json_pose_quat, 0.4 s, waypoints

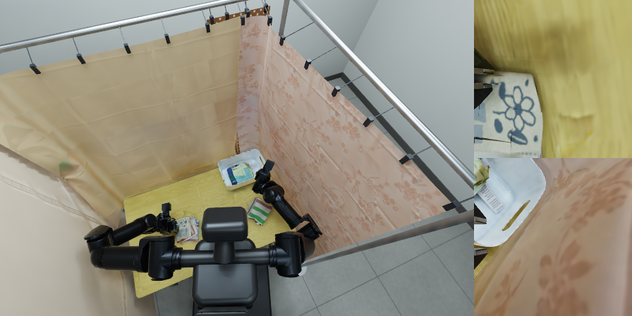R 526 -229 172, 66 -27 -70, -47 -87 -12, 27. L 213 328 28, 1 -11 -99, 14 -98 11, 9. Camera -88 -40 1470, 49 -1 -87, -2 -100 0
{"right": {"position": [0.526, -0.229, 0.172], "rotation": [0.042, 0.887, -0.249, 0.386], "gripper": 0.027}, "left": {"position": [0.213, 0.328, 0.028], "rotation": [0.055, 0.996, 0.071, 0.003], "gripper": 0.009}}

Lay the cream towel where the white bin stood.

{"right": {"gripper": 0.026}, "left": {"position": [0.226, 0.321, 0.175], "rotation": [-0.133, 0.970, 0.201, -0.035], "gripper": 0.000}}
